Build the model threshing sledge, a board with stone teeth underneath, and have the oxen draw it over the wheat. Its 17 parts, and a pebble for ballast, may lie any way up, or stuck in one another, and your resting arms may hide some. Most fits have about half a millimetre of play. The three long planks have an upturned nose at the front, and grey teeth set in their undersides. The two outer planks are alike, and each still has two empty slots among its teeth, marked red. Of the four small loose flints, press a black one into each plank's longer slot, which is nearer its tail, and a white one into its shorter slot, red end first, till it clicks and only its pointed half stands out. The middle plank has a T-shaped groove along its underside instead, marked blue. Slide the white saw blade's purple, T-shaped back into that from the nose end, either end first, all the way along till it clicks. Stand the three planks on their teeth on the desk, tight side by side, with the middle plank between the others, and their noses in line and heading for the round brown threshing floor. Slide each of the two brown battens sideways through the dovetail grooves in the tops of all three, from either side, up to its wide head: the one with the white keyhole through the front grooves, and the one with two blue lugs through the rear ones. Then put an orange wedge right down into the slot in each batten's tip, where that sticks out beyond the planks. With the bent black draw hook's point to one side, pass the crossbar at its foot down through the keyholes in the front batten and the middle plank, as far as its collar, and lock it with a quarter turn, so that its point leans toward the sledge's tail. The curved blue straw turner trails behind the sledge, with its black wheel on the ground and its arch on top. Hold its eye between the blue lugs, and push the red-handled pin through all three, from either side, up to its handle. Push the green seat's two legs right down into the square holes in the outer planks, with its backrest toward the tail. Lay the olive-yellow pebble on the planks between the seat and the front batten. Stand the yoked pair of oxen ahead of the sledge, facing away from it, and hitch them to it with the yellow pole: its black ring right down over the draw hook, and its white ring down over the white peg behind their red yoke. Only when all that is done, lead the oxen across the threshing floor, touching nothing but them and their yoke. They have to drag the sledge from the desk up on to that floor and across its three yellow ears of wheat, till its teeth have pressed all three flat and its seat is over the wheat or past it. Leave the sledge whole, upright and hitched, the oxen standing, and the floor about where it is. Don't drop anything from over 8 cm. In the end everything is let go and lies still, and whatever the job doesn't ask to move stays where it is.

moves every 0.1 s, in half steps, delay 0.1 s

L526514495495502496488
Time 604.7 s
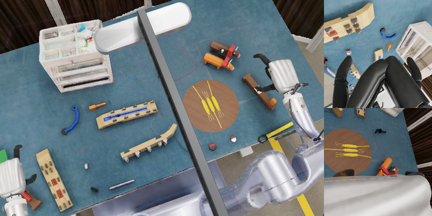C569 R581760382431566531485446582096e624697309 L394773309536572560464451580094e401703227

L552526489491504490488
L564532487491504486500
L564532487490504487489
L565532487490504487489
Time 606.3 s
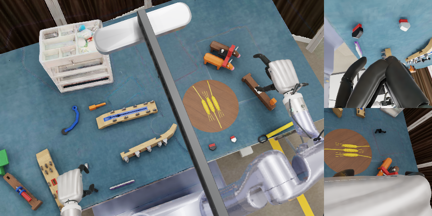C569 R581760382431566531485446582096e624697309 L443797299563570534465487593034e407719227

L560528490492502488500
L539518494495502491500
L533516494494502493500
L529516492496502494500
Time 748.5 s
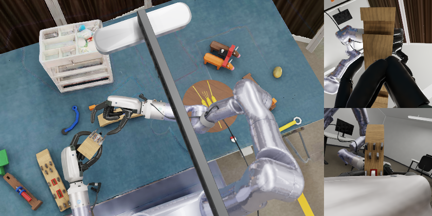C569 R456750332445491417423466554052e565717341 L450760323576482562436466568045e415731233

R503508499 L493490501
R502508501 L493490501
R502510501 L495490502
R502508501 L496490500
R502508501 L494492500
R502508501 L493492501
R502508501 L493490501
R502508501 L493490501
R502508501 L493490501
R502506501 L495490502
L495490502
L493490501
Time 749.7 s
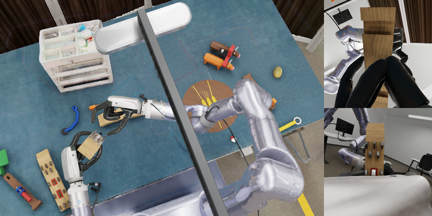C569 R457751332445492417423467554052e567716341 L450760323576482562436466568045e414730233

L493490501
L493490501
L493490501
R528504511504506495500 L494494498494500504490
R556506522510510491500 L495498496486504507490
R566504533513514490500 L498504495483508510490
R541502521507508492500 L496500499491506507490
R539502520506508491500 L496500500489504506490
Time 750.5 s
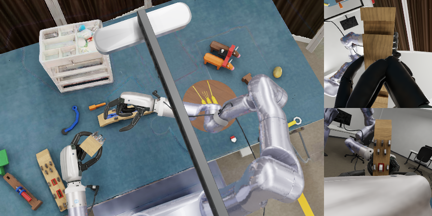C569 R468752336439503421424467557052e578711342 L450761323580494560441469575045e409724233

R556504522510510491500 L498504499483506510490
R567506531513514490500 L500504500483508510490
R541504521509508495500 L497500501491504507490
R539500520507508494500 L499500504491504507490
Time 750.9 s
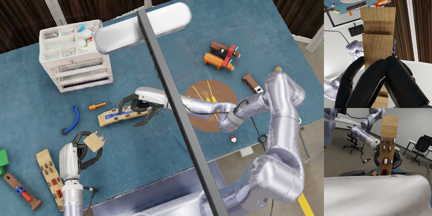C569 R478753341435511425426468560052e586707341 L450763323582505557446474580045e406718235

R556502522513510490500 L500504504485504511490
R567504531513514490500 L501504507482506512490
R541502521507508494500 L500498506490504504490
R540502518507508494500 L500500511491504507490
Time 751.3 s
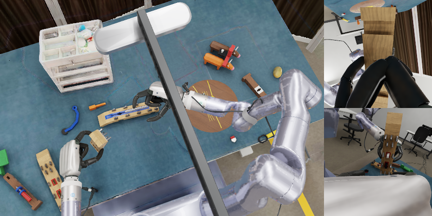C569 R488754345431521431428468562052e593702339 L451764323584517552451479585045e403713237

R554502522512510492500 L503506514487504512490
R566506529513512490500 L506504517484504513490
R540502518509508495500 L501500513491502507490
R541502516509508493500 L504500517491502507490
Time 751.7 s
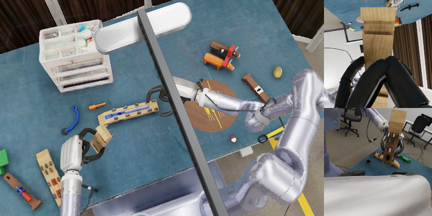C569 R499755350428531438431467564052e600697336 L452767325583529547456484588045e401709242

R555500520512510492500 L506508524486504514490
R568504529513512490500 L512506529487504512490
R541502516507506494500 L505500519493502506490
R511498504 L510506530488502513490
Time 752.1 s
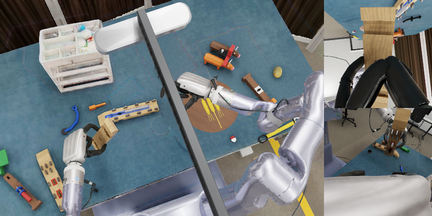C569 R510756354426539445433467566052e604694334 L453769329582540541459489591045e401707251

R498496499 L513518544480504522490
L525512555478504522490
L526516553476504523490
L529516551478506523490
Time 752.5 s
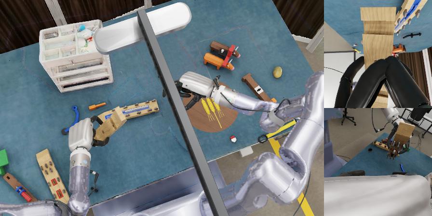C569 R510756354426539445433466566052e604693333 L455775337573561530463499593045e405704267

L526518547478506523490
L524520538480504524490
L525522529479504526490
L526526515478504528490
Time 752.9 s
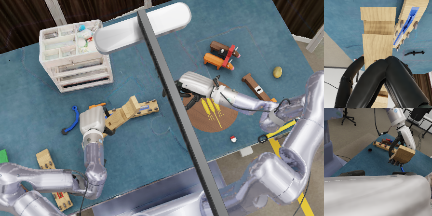C569 R509756354426539445433466566052e604693333 L459780344560579515466508594045e416700286

L527526509480504529490
L526530493482502529490
L526532483484502530490
L526536467484502530490
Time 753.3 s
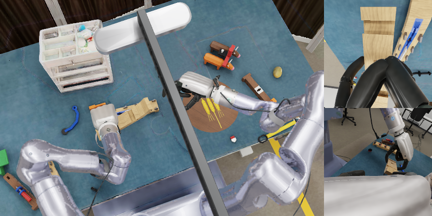C569 R509756354426539445433466566052e604693333 L463787343541591501466514593045e431701298

L527536459484502530490
L525538450483502532490
L524536451484502530490
L517524468490502520490
